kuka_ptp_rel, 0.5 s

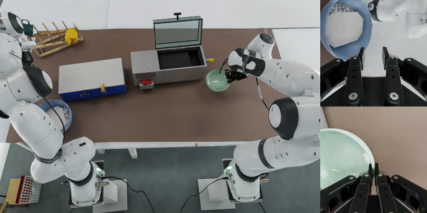R joints 0 -9 -2 -143 15 134 -8, 454 -375 87, 2 20 -98, -5 -98 -20, 6. L joints 25 20 -4 -89 6 51 94, 347 606 232, -80 -29 -53, -49 -20 85, 32. Camera -230 27 1163, 44 -1 -90, -2 -100 0

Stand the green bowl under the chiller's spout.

R: PTP_REL {A1 0.10, A2 4.41, A3 -0.44, A4 3.78, A5 0.25, A6 0.56, A7 0.28}
R: GRIP(0.0)
L: GRIP(32.4)
